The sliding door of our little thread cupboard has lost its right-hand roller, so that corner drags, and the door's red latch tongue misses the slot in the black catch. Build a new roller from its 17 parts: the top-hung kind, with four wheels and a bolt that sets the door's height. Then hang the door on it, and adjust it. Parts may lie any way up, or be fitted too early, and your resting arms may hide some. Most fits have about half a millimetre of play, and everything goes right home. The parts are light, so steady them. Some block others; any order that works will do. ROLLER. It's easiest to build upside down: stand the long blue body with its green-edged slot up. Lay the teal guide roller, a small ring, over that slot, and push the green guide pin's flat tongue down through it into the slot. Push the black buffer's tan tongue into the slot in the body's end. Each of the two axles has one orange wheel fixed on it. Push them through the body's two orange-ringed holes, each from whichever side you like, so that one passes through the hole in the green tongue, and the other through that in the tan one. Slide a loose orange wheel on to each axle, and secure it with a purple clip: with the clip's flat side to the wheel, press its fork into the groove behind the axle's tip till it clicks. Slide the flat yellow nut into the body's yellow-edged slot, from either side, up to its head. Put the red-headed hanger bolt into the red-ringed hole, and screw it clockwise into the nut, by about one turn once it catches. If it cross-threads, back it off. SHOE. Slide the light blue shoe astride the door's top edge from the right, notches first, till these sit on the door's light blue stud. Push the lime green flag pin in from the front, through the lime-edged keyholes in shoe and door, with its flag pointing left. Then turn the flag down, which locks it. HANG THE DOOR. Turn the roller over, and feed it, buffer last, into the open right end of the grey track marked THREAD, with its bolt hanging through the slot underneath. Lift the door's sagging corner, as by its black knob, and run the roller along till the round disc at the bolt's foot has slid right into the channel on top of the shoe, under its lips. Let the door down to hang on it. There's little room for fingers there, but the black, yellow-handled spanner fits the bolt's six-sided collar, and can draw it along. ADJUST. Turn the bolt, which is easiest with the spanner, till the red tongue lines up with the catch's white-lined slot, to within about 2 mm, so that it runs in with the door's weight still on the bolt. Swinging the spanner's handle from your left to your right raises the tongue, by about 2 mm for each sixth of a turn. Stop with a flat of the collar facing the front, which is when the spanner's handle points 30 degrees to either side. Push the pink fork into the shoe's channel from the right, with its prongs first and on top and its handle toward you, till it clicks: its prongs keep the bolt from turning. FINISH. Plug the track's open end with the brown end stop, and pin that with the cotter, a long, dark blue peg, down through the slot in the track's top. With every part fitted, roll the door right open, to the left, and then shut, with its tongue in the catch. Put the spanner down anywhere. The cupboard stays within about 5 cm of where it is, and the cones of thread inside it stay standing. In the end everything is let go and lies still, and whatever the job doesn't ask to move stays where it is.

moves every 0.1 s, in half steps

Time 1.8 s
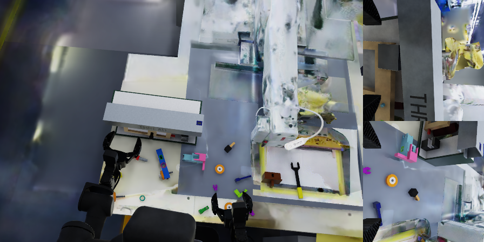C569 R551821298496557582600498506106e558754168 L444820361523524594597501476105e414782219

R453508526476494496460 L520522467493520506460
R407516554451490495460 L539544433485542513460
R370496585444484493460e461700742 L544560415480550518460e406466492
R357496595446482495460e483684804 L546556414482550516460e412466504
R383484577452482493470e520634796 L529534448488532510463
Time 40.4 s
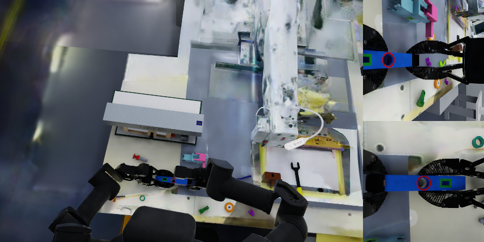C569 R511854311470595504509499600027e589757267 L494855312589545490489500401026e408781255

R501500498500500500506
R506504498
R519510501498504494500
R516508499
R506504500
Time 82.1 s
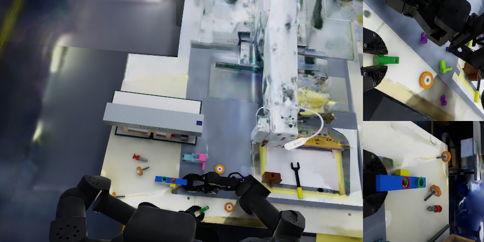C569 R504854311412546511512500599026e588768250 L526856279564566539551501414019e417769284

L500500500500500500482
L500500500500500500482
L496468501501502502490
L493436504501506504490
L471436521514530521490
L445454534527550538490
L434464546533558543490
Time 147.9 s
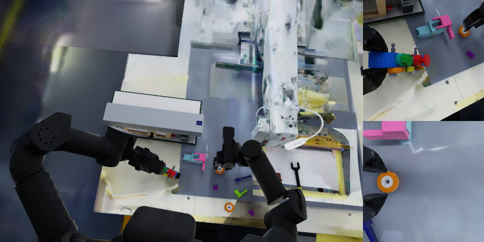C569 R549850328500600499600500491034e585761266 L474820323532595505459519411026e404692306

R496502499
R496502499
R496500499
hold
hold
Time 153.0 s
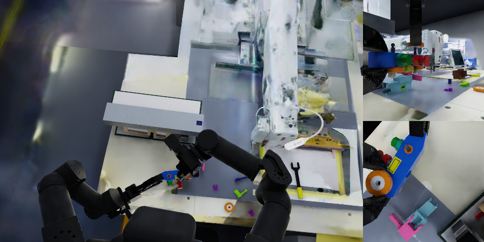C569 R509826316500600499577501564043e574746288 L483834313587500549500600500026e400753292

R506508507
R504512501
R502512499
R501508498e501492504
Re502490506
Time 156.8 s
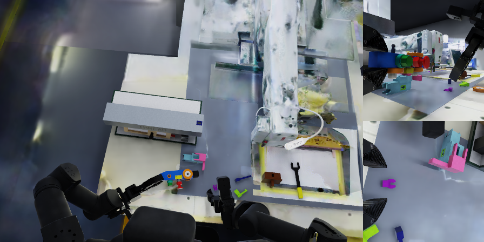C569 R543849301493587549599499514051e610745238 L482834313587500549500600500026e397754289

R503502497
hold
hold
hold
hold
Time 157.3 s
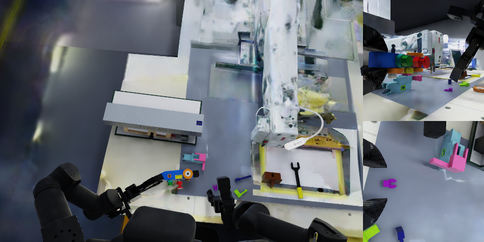C569 R543849301494587549599499514051e610745238 L483834313587500549500600500026e397754289

hold
hold
hold
R498514509504502499480
R498524515506504500480
R494524508502504501484
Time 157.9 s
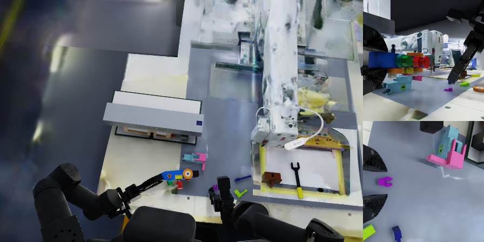C569 R543852304495586551599499512035e609747238 L482834313587500549500600500026e397754289

R495520504500500500493
R495518505
R495516505
R497510503
R495508505
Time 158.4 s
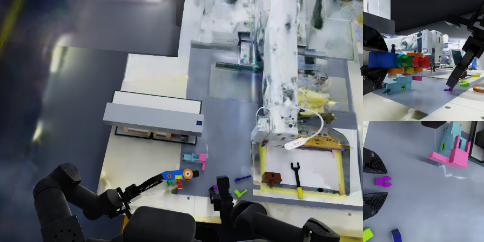C569 R543855305495586551599498512031e608750239 L482834313587500549500600500026e397754289

R494512508
R494514508
R495512505
R497506503
R494502502
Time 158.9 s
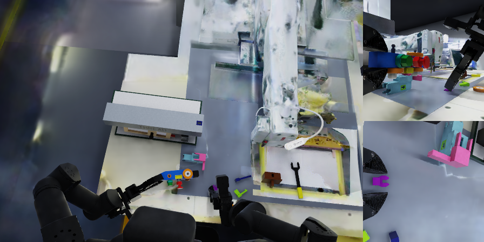C569 R543857306495586551599498512031e607751240 L482834313587500549500600500026e397754289

R494500500
R496500499
R496500499
hold
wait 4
R500500500500500500470
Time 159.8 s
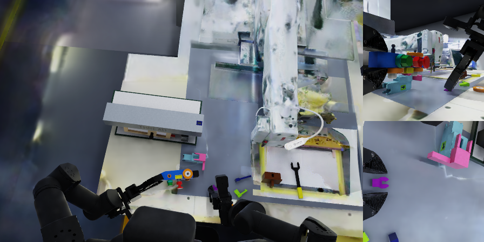C569 R543857306495586551599498513027e607751240 L482834313587500549500600500026e397754289

R500500500500500500470
R500500500500500500478
R500500500500500500488
R500500500500500500488
R500500500500500500488
R498466501501498502490
R496432501501496502490
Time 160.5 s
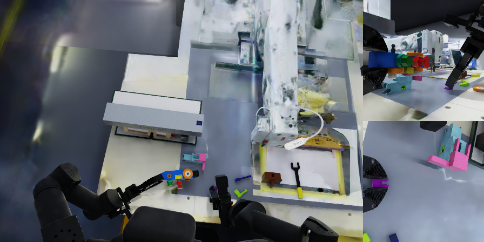C569 R542854305493586551599499514013e608748239 L482834313587500549500600500026e397754289

R489404513513474509490
R477392521521452517490
R482402518521442515490
R478412517520438513490
R476432519519436509490
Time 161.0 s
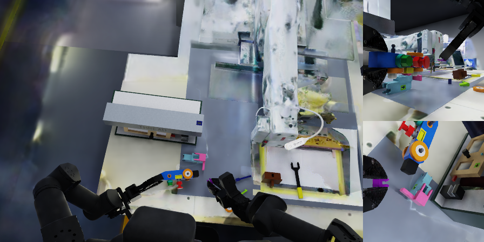C569 R533831308457574551581507558013e616732236 L482834313587500549500600500026e397754289

R476446524518432505490
R474456526512430499490
R477458529510432491490
R470464534508432485490e484528546
R466474533505432480490e474542562
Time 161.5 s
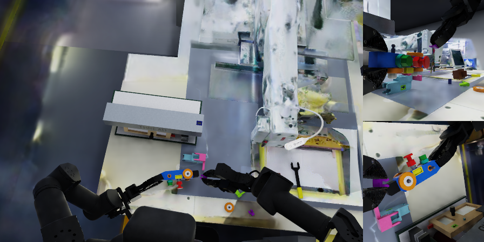C569 R525822311437575519528499596013e615732243 L482834313587500549500600500026e397754289

R464498533499438473490
R463518531497442468490
R455518523500460477490
R448514513499478488490
R471508502498492494490
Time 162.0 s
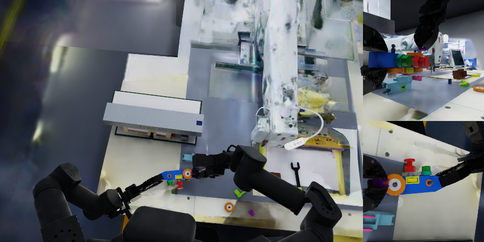C569 R515825316449586496492499600013e605741261 L482834313587500549500600500026e397754289

R490502501
R504502501
hold
hold
hold
hold
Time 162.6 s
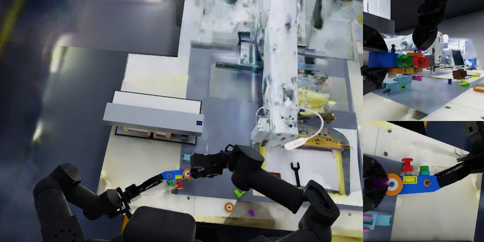C569 R515825316450586496491499600013e604741262 L482834313587500549500600500026e397754289

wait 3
R501504502499498504490
R502510506500496508490
R506516507499498511490
R505510503500500506490
R504504501
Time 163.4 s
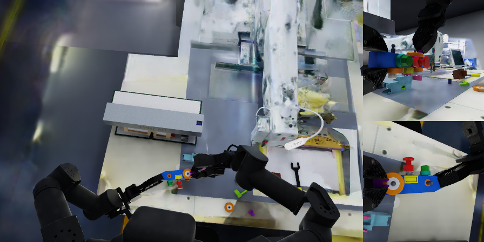C569 R515827316445583495489499599013e604742261 L482834313587500549500600500026e397754289

hold
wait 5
R498502501500498494505
R496502501502498487500
R487500499502498491500
R482500497
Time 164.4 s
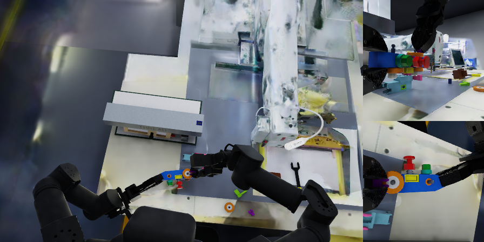C569 R514827317450586496489498599013e603742263 L482834313587500549500600500026e397754289

R482500497
R482500495
R486500496
R487500498
R485500498
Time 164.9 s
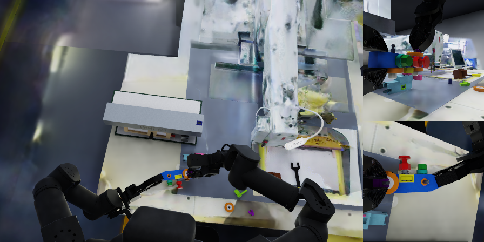C569 R512827317450586496489498599013e602743264 L482834313587501549500600500026e397754289

R482500497
R486500496
R493500496
R499502498
R501502498
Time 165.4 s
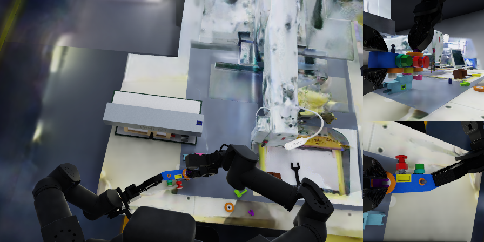C569 R510827317450586496489498599013e601744264 L482834313587501549500600500026e397754289

hold
hold
hold
hold
R499500498500498500514
R499500498500498500507
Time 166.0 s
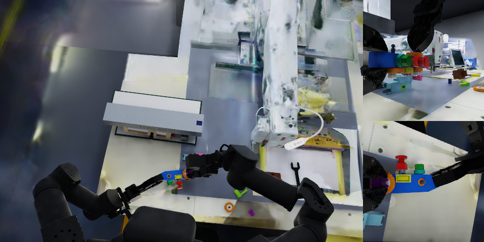C569 R510827317450586496489498599015e601744264 L482834313587500549500600500026e397754289

hold
L497500503
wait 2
R520478498501498498500
R541454497
R571488473508484485500
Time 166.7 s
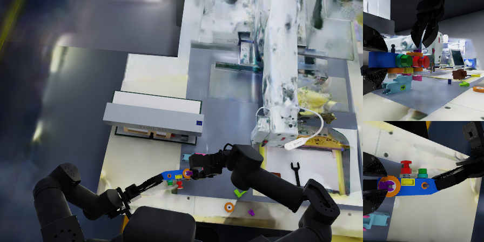C569 R516823315452588496485497599020e604740262 L483834313587500549500600500026e397754289

R588536446511472474500
R591566418508466471500
R591566418508466471500
R591566418508466471500 Le489502491
R590566416509466473500 Le488504489
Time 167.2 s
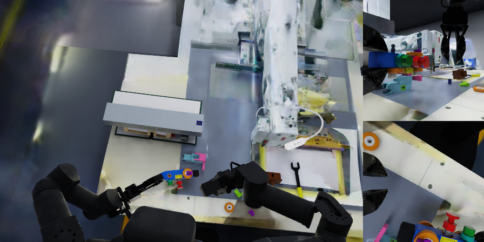C569 R540837299478598496455493589020e611735253 L482834313587500549500600500026e396754288

R590568416509466473500e519498449
R592568413506466471500e515502450
R566552427502476479500
R545536446500484485500
R518516476500492494500
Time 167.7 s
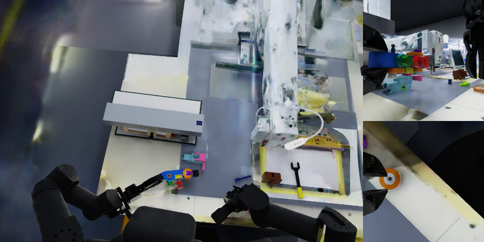C569 R556849286498600500436498577020e614735244 L482834313587500549500600500026e395754288

R504508486
R501502496
hold
hold
R499508498500500500540
R499514498500500500540
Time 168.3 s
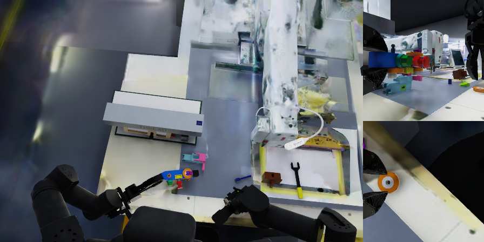C569 R557851284498600499436499577037e614735244 L482834313587500549500600500026e395754288

R499518498498500501532
R498518499498500501514
R498522499
R497522497
R499520496
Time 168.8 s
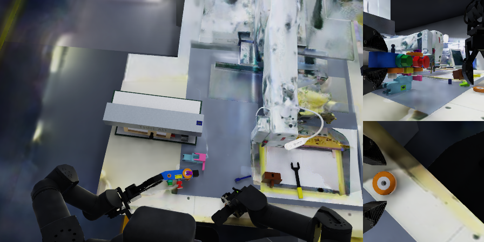C569 R558856284498600499436500577060e613737245 L482834313587500549500600500026e395754288

R498518499
R498516499
R498516499
R498516499
R496512499
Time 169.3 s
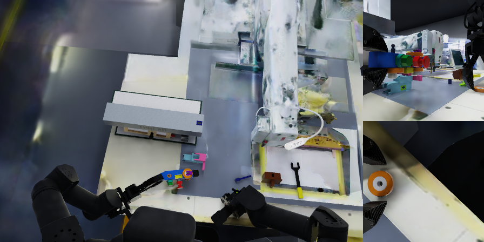C569 R558859284498600498436500577060e612739246 L482834313587500549500600500026e395754288

R496506499
hold
hold
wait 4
R500500500500500500460
R500500500500500500460
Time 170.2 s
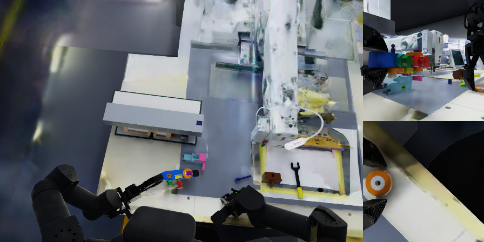C569 R557860284498600498436500577048e611740246 L482834313587500549500600500026e395754288

R500500500500500500460
R500500500500500500460
R500500500500500500460
R500500500500500500460
R496468501 L502500491501488498490
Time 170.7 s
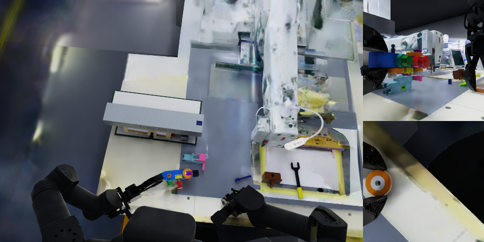C569 R557859283498600498436500576043e611739247 L482834313586500550500600501026e395755287

R492436502 L504500484501476496490
R459422522502494506490 L509500473500470494490
R426424538503488510490 L509498473503468495490
R399428548503482512490 L510498476501476496490
R392434550503480512490 L510500483499484496490e499530461
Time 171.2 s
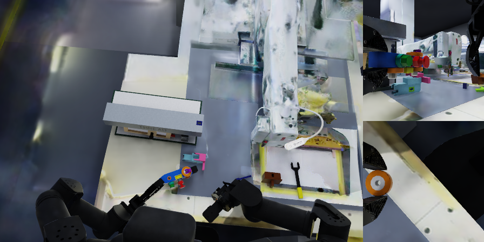C569 R542843289493600497429497570043e610738251 L483834309573496569503600503026e397764278

R390440550505478509490 L505498490501488498490e495524462
R389442548504478507490e455536561 L502500491501486498490
R387444549503476503490e445540568 L500502494499492498490
R388446551504476501490 L503498495
R388448551505474496490
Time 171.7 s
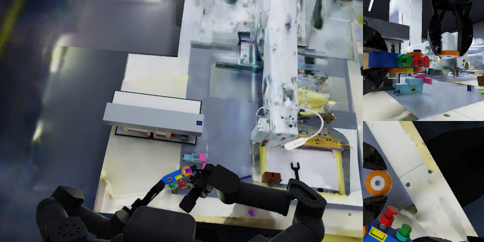C569 R515830299492600497416494554043e597745268 L484834307568496573504600503026e397768273

R388448551505472495490 Le492502486
R386452551506472492490 Le491504484
R388456553507472490490
R421486535504480493490
R456516521503490495490
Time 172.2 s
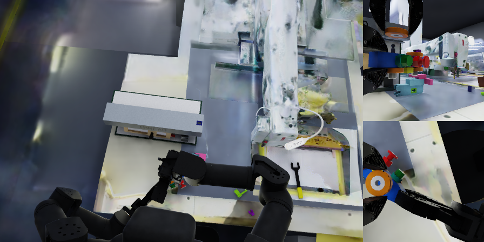C569 R491822309498600500406498535043e575747286 L484834307568495573504600503026e396768272

R490520509
R496506501
hold
hold
hold
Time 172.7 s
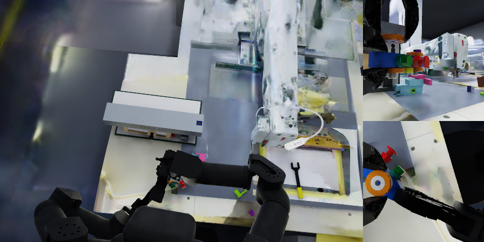C569 R490824310499600500406499534043e572747287 L484833307568495573504600503026e395768271

hold
R502500501500500500505
hold
R502502501501500498500
R502502501
R502508501
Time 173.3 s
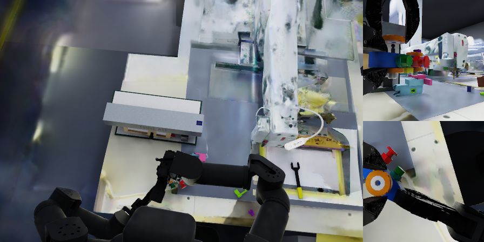C569 R490824310500600501406500534043e572747287 L484833307568495573504600503026e395768271

R501510502e500492506
R498516501e498492507
R501514502
R500514500
R500514500
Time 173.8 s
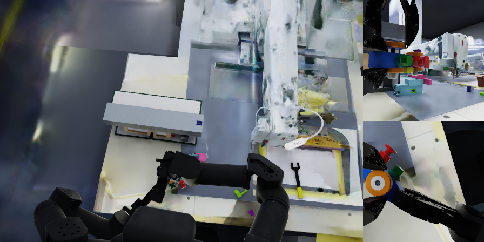C569 R490827310500600501406500535043e572747288 L484833307568495573504600503026e395768271

R500516500
R500514500
R500508500
R500504500
hold
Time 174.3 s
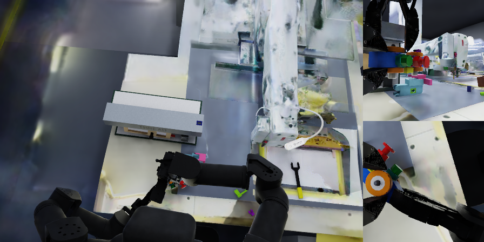C569 R490830310500600501406500535043e571747288 L484833307568495573504600503026e395768271

hold
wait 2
R500500500502500499514
R500500500502500499507
R499500498500500500505
hold
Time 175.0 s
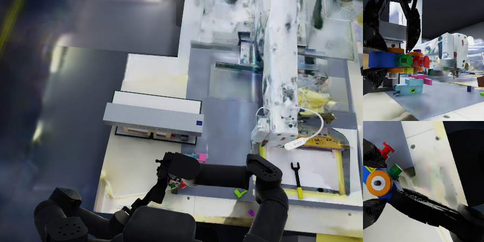C569 R490830310501600501406500534051e572748287 L484833307568495573504600503026e395768271

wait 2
R509470495501506502500
R517442493501512504500
R561468480501542510500
R603510466500568515500
R630540444494578516500
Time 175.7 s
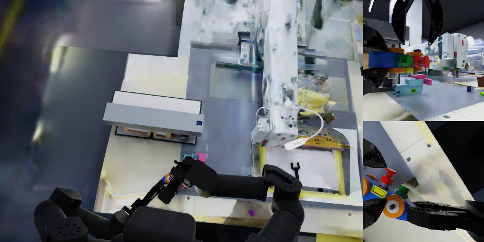C569 R504826306493600503424493564051e587748276 L484833307568495573504600503026e395768271

R623538442494580516500
R626536445496580516500 Le494504487
R624536446496580516500 Le492504486
R628536447496580516500
R629536449496580516500
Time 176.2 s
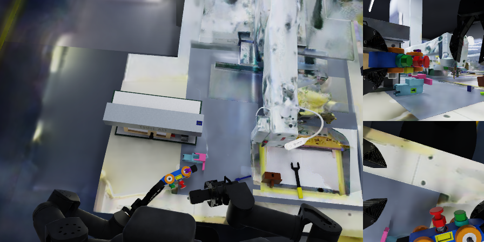C569 R534835293481598509487488598051e608746245 L484834307568495573504600503026e394768270

R631534450498580513500
R629532455497576511500
R586518473499546504500
R589520477499546504500e521432463
R553514483500534508500e514450477
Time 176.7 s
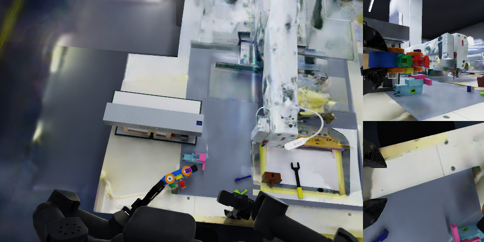C569 R554841285476595518537492593051e617731227 L484833307568495573504600503026e394768270

R600526471497548503500
R606528463498568513500
R651540453496580509500
R617534458495558505500 Le495502489
R582528458494538502500 Le495502489
